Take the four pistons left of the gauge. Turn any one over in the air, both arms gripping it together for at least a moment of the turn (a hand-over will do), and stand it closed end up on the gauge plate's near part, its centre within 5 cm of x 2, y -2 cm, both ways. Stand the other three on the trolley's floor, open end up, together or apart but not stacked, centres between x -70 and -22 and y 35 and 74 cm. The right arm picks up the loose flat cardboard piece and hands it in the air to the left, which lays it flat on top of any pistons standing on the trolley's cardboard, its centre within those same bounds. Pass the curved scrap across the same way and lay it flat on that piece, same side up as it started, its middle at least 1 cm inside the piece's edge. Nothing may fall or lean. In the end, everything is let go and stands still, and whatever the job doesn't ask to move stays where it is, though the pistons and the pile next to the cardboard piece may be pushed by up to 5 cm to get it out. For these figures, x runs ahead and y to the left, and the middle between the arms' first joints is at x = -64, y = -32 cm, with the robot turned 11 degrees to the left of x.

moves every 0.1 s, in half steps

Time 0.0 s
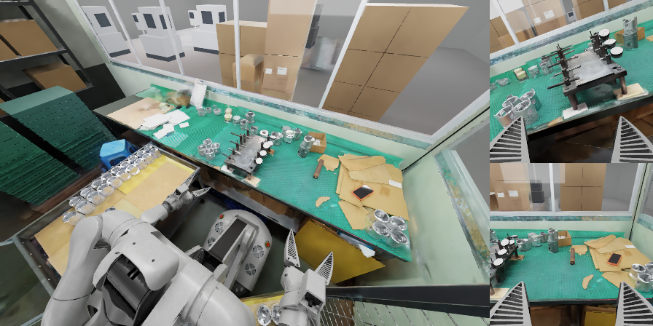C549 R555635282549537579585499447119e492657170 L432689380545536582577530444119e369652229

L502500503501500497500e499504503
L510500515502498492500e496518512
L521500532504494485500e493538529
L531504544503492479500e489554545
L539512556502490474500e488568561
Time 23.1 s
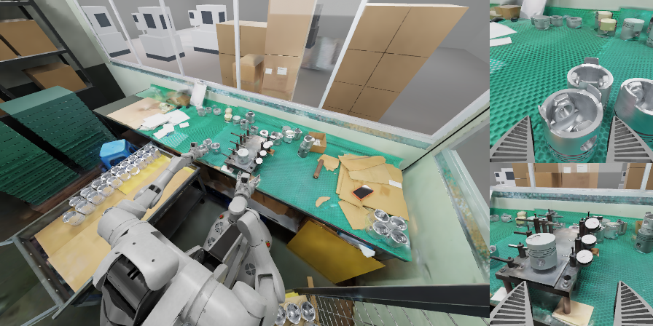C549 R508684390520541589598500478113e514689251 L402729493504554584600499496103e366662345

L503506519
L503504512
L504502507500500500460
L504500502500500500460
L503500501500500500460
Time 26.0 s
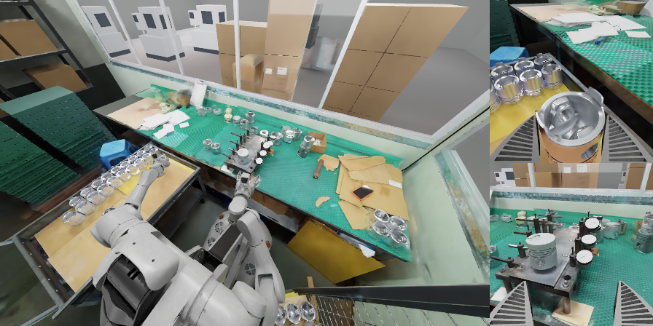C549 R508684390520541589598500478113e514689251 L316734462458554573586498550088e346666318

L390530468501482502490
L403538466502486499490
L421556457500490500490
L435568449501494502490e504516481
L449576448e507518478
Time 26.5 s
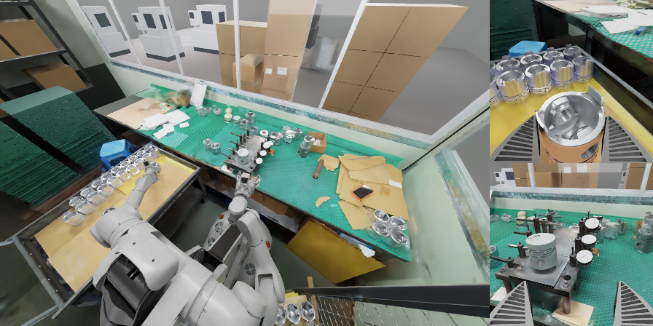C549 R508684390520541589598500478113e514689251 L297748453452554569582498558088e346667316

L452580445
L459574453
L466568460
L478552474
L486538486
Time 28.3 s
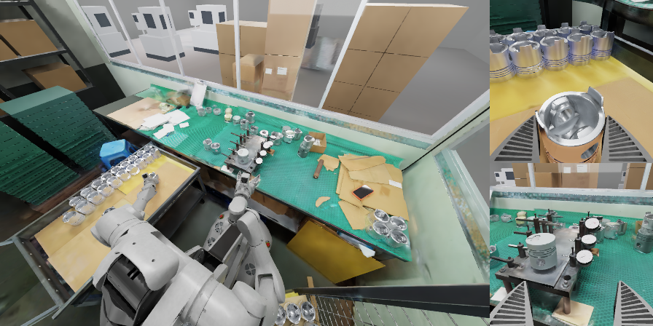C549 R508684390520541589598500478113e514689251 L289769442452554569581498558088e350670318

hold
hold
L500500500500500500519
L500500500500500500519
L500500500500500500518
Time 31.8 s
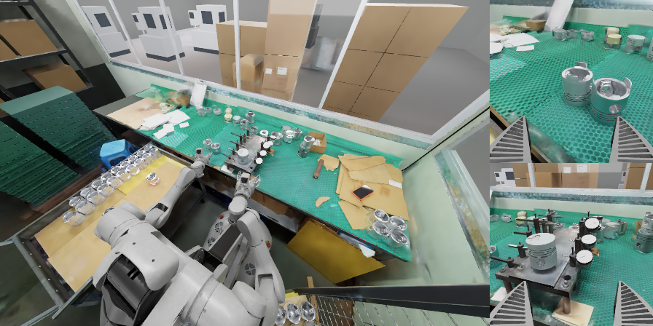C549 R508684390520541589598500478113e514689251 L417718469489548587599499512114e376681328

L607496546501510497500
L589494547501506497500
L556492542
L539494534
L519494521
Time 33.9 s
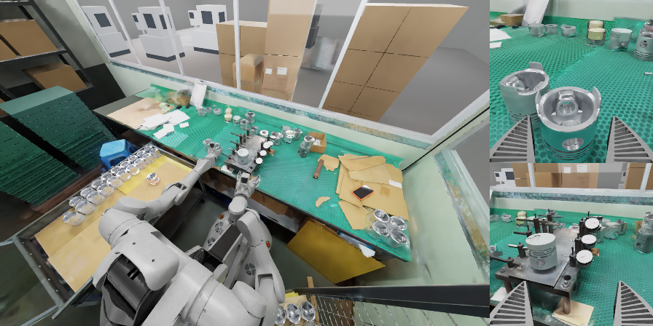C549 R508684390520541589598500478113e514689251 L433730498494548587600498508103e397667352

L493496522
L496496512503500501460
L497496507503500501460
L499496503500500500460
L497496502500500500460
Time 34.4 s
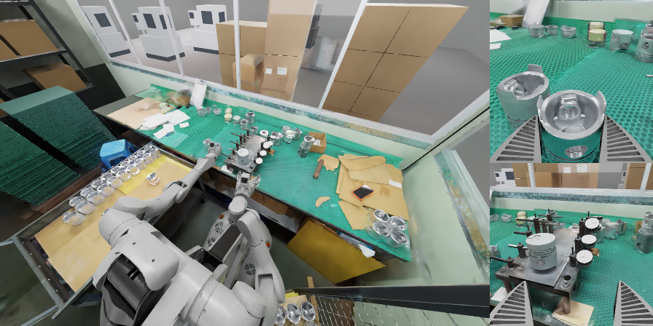C549 R508684390520541589598500478113e514689251 L432730500494548588600498508083e398665354

L497496502500500500460
L497496502503500501460
L497496502
L497496502
L498496501
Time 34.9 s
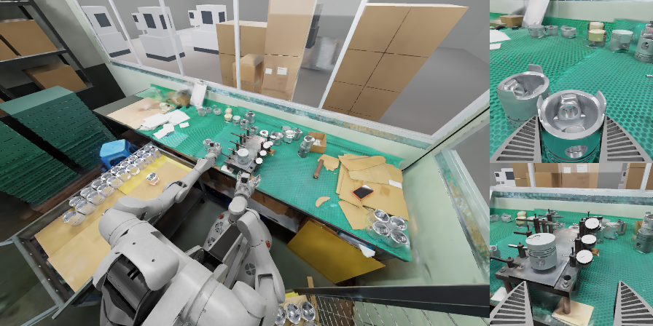C549 R508684390520541589598500478113e514689251 L432730500494547588600498508083e398665354

L498496501
hold
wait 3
L501476473
L503454443
L485462419497498499490
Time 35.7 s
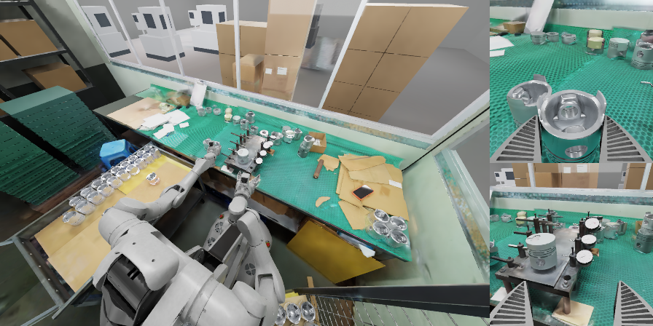C549 R508684390520541589598500478113e514689251 L432722494494546589600498508083e393671347

L468480411
L436496415496494501490
L415508419498492501490
L394522426498492501490
L385528432497492502490
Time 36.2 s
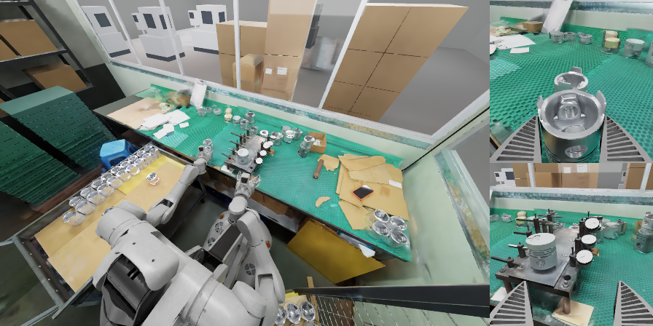C549 R508684390520541589598500478113e514689251 L413720476488546588599498514083e378680330

L378530435497490502490
L382528434496490501490
L381528433497490499490
L382528434498490501490
L382528434498492501490
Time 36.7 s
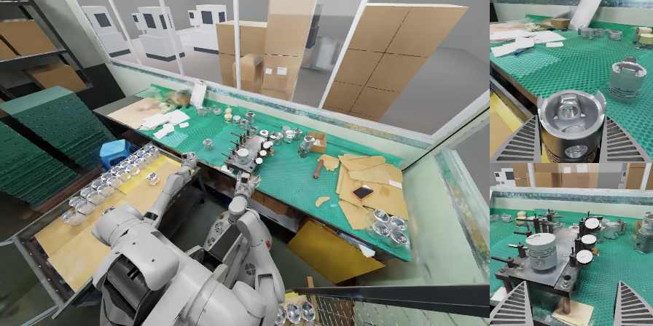C549 R508684390520541589598500478113e514689251 L383724461480546586597498523083e364682312

L383526436497492499490
L382524434497490499490e459492424
L385524435497490499490e465490425
L385526435497490499490
L383526436497490499490
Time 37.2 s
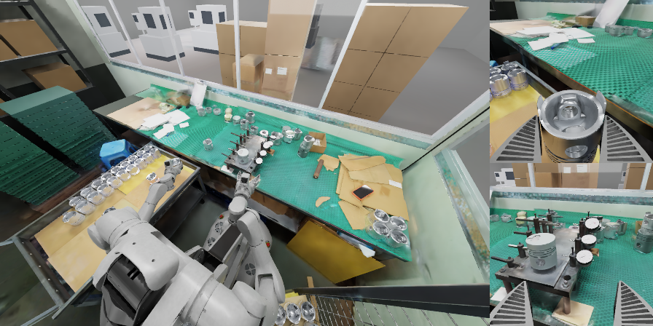C549 R508684390520541589598500478113e514689251 L353727447473547584595498532083e353679294

L383524436497490499490
L382524434498490501490
L382524434498490501490
L379526434497490499490
L379524436499488498490
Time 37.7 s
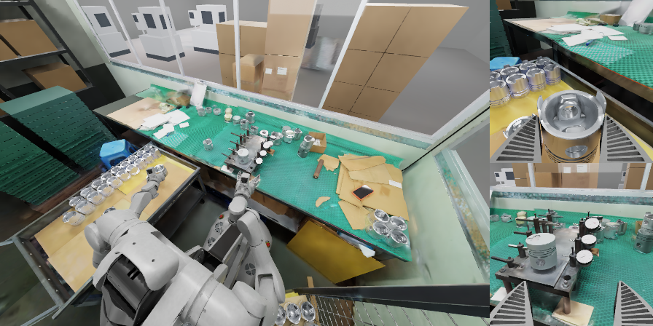C549 R508684390520541589598500478113e514689251 L323731432466546582592499539083e347673280

L380524435499488498490
L390532439499490498490
L395540443497492499490
L412558450497494499490
L422570458
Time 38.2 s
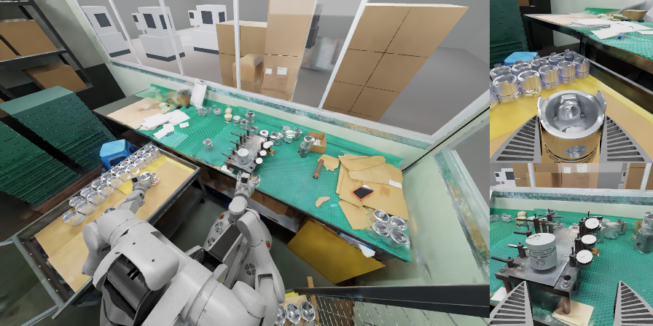C549 R508684390520541589598500478113e514689251 L299741420461547579589499545083e344670274

L440586468
L451592473
L467586486
L471578493
L481560501
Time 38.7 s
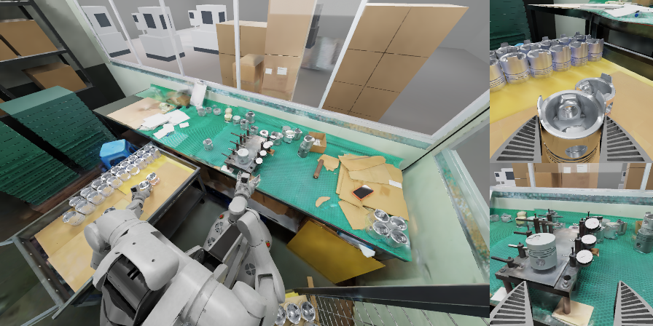C549 R508684390520541589598500478113e514689251 L289762414461548579589499545083e346673279

L487548506
L494530509
L498522508
L499510506
L499506503
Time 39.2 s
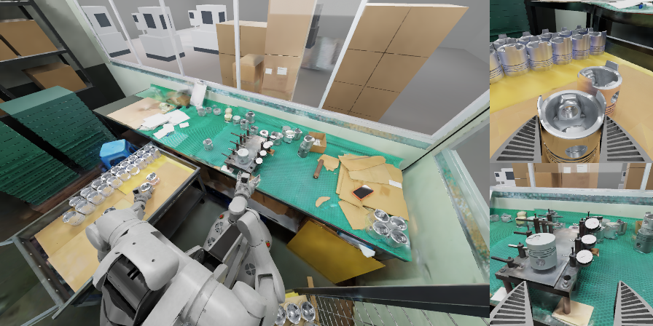C549 R508684390520541589598500478113e514689251 L288769415460547579589499546083e348675285

hold
hold
hold
hold
L501500502502498499524
L500500500500498500524
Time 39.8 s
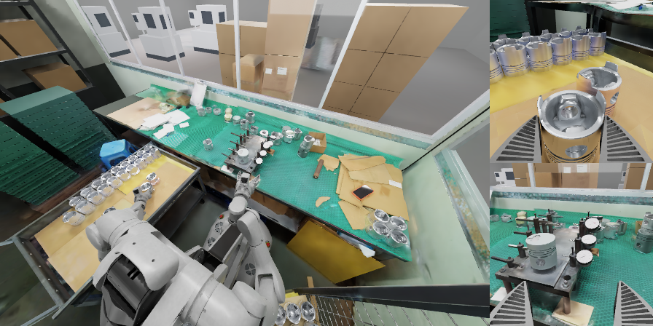C549 R508684390520541589598500478113e514689251 L288768416460547579589499546092e348675286

L499502498500498500523
L499508496499498498505
L499508496
L501504497
L501504497
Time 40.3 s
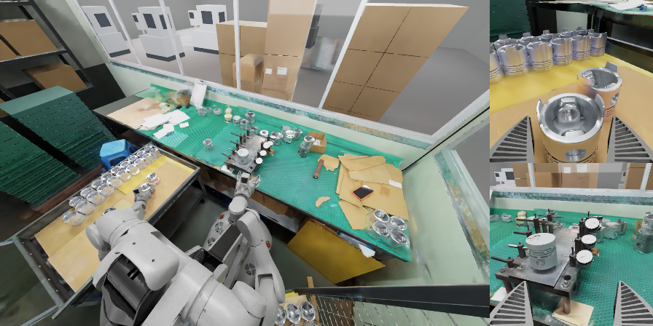C549 R508684390520541589598500478113e514689251 L288769416460547579589498546104e348675284

L511472476
L522444457
L529434450498502501500
L535438455
L547438483498504501500
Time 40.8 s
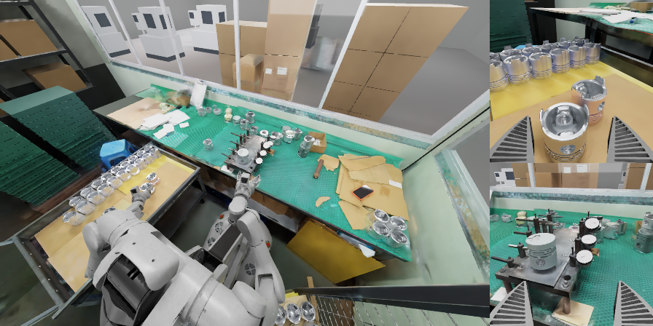C549 R508684390520541589598500478113e514689251 L296754409460547579589498546104e347671270

L558440505498508501500
L575438534499510498500
L585440552499512498500
L590438567500514500500
L594438572500514500500
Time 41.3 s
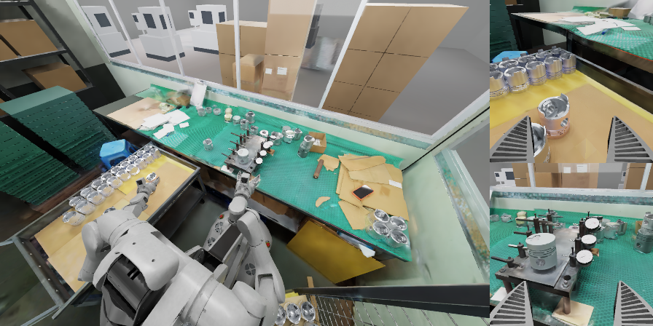C549 R508684390520541589598500478113e514689251 L314739419467547582593499538104e345669270

L597436577500512500500
L597434577500512500500
L597436577502514499500
L600440578503514501500
L601452577503514501500
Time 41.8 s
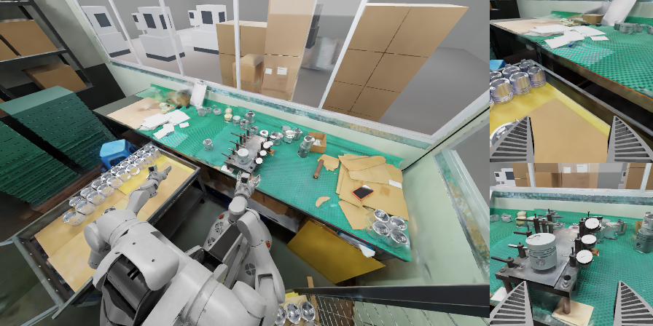C549 R508684390520541589598500478113e514689251 L338725437476547585596499528104e345671283

L605458579502516499500
L605468579500516500505
L608476580500516500505
L608480580502516499505
L605480579502516499500
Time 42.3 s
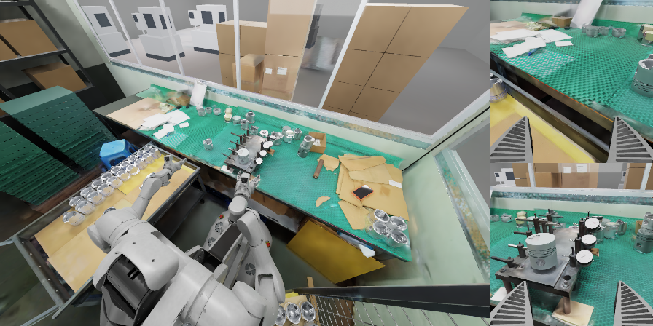C549 R508684390520541589598500478113e514689251 L365721456489548587599498514109e348674302

L605480579503514501500
L605478582503514501500
L605478582503514501505
L603474583503516501505
L600478582502514499506e538480590
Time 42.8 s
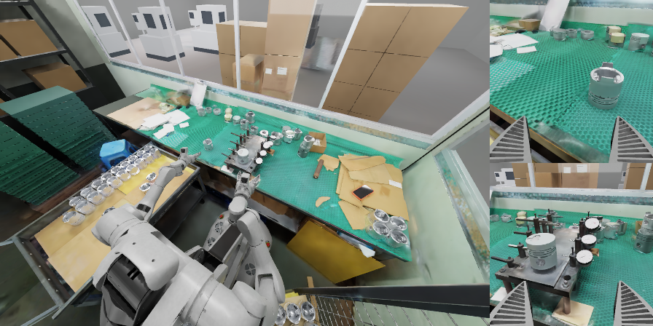C549 R508684390520541589598500478113e514689251 L392719474500548588600499500113e357673323

L597482585503512501500
L584482579503508501500
L567482573503506498500
L545486554
L528492539
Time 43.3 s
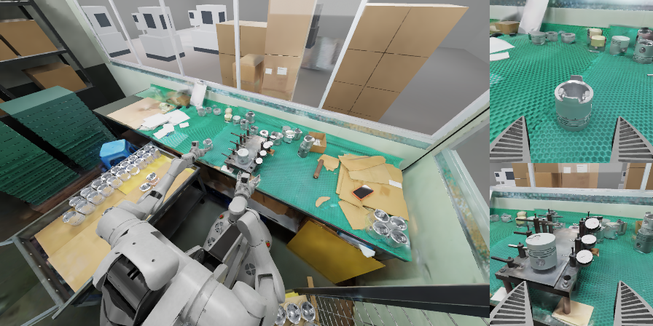C549 R508684390520541589598500478113e514689251 L409719489506548588600498494115e367669339

L514494522
L507494510
L502496503
hold
hold
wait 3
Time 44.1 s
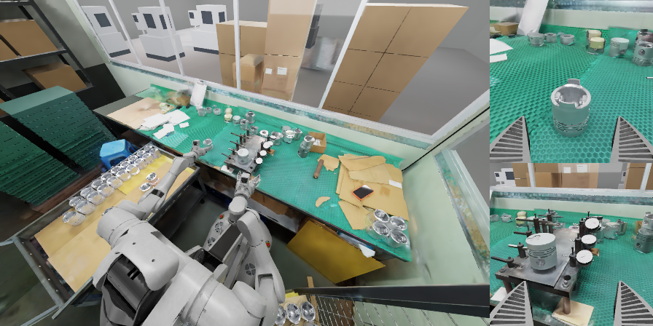C549 R508684390520541589598500478113e514689251 L410718491506547588600498494115e369668342

L502516539501500502489
L504532579500500500489
L500526591500498500492
L499516589
L503512570
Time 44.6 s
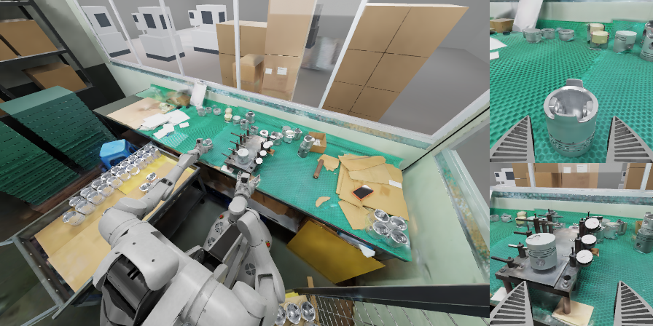C549 R508684390520541589598500478113e514689251 L411727507506548588600500494103e380659355

L505504554
L503500534
L504496521
L502496511501500497460
L502496503501500497460
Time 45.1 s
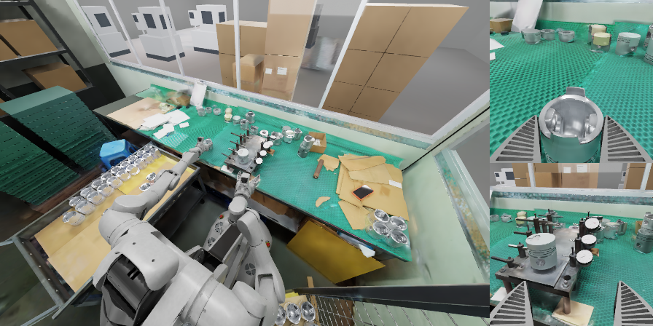C549 R508684390520541589598500478113e514689251 L411728513506547588600499494084e389650363

L498498501500500500460
L498498501500500500460
L497498502500498500460
hold
hold
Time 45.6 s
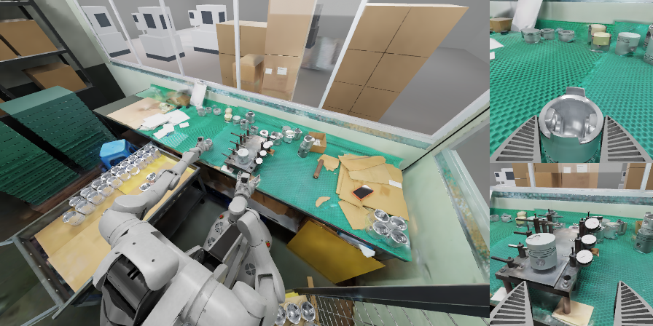C549 R508684390520541589598500478113e514689251 L412728514506548588600498494084e388651362

hold
hold
L496484483
L497474471
L496466443
L474474417498496501490
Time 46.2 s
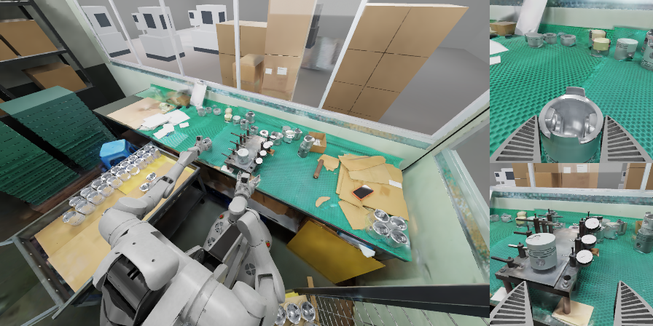C549 R508684390520541589598500478113e514689251 L410720507504547588600498496084e379660354

L456478402500490500490
L431506399498482501490
L418520401498478501490
L404532405496474501490
L397538410497470499490
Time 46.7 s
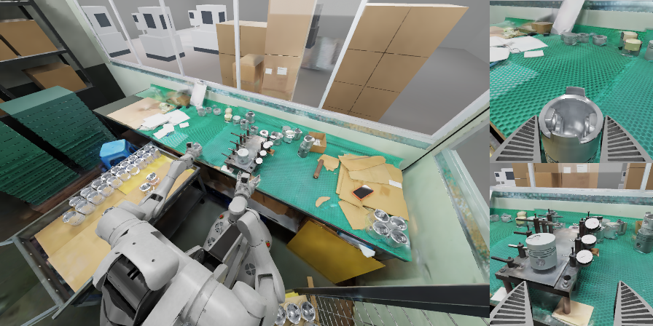C549 R508684390520541589598500478113e514689251 L389720485486546588599499516084e367673334

L392536413497468499490
L395534414499470498490
L392530416499470498490
L390532414499468498490
L392530416500468500490
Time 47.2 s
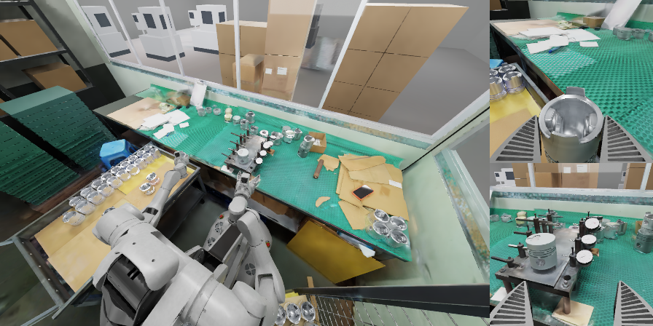C549 R508684390520541589598500478113e514689251 L361726464463547580590498543084e365681317

L392528416500468500490
L386526415500466500490e523528441
L387524416500466500490e532530447
L404538420499472498490
L408544427499476498490
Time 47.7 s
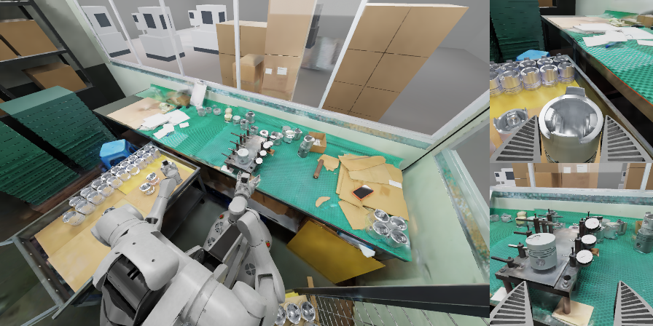C549 R508684390520541589598500478113e514689251 L335733445443547567575498566084e368686305

L411556434498482501490
L420570440498488501490e518512462
L432584449e518512462
L447596453
L454590463
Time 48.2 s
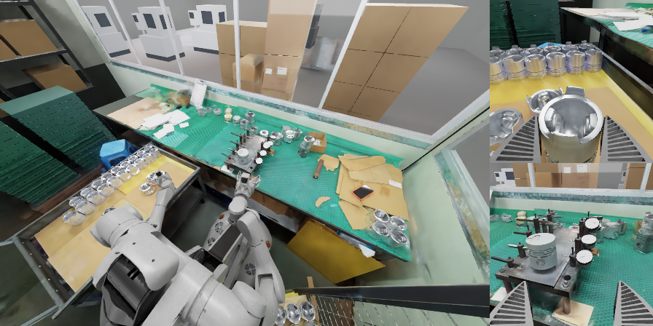C549 R508684390520541589598500478113e514689251 L318752432438548562570498571084e369687298

L449578467
L464562478
L472550487
L482532498
L489518502
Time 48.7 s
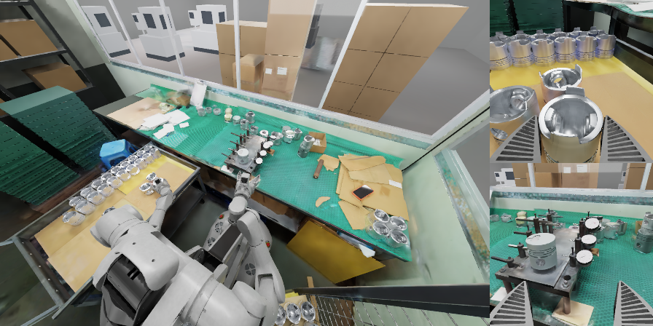C549 R508684390520541589598500478113e514689251 L311767427438548562570499571084e369687298

L494506506
L496502505
L496496505
L498496504
L498496504
L498496504
L498496504
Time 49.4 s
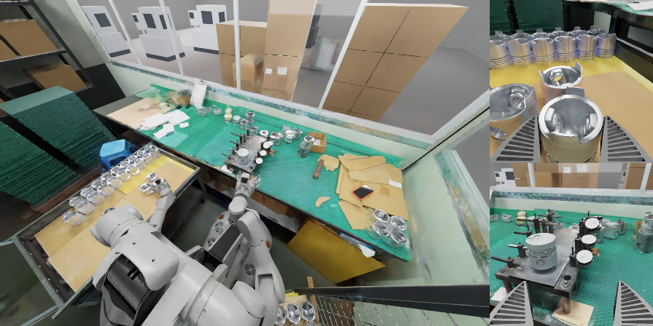C549 R508684390520541589598500478113e514689251 L311768428438548562570499571084e369687299

L497496502
L498496501
hold
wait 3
L500500500500500500522
L500500500500500500522
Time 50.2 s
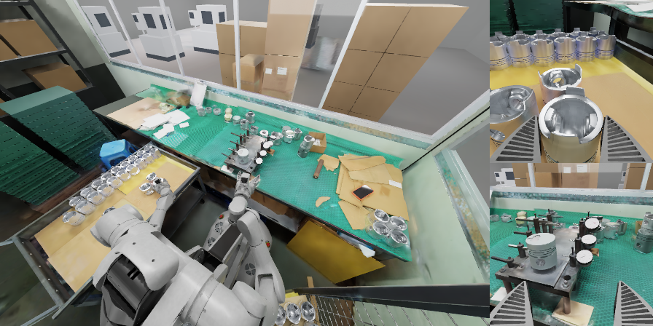C549 R508684390520541589598500478113e514689251 L310767428438547562570499571092e369687300

L500500500500500500521
L501506497500500500506
L501506497
L502506499
L503504501
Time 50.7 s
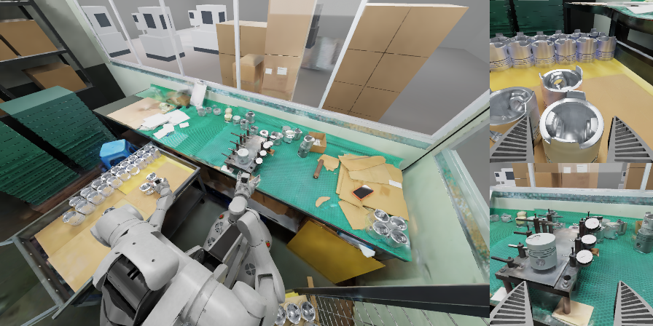C549 R508684390520541589598500478113e514689251 L310767428437547562570499571105e369687299

hold
L518474483
L534446468
L542440458499502498500
L544444459499504498500
